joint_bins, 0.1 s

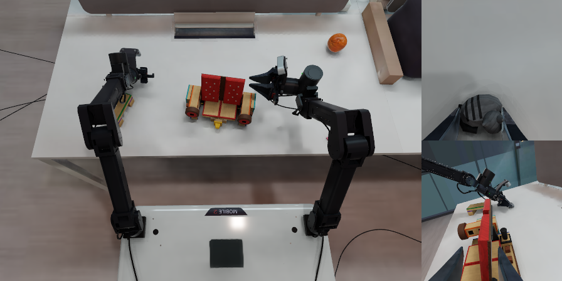R joints 5 121 71 51 -77 13, 460 -101 170, 16 99 0, 96 -15 -24, 37. L joints 6 133 100 -11 9 8, 608 347 25, 70 -6 -72, -9 -100 0, 44. Camera -42 57 907, 36 -1 -93, -1 -100 1

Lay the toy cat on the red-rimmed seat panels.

128 128 128 128 128 128 108 128 120 130 118 128 128 0
